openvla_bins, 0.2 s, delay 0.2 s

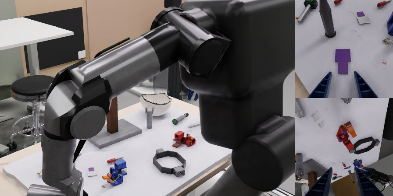R 175 -3 1549, -41 90 -16, 44 4 -90, 38. L -228 304 1195, -7 20 98, 100 -3 8, 36. Camera 768, 0 -92 -40

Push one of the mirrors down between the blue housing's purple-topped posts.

128 128 128 128 128 128 97 128 129 131 128 128 128 90
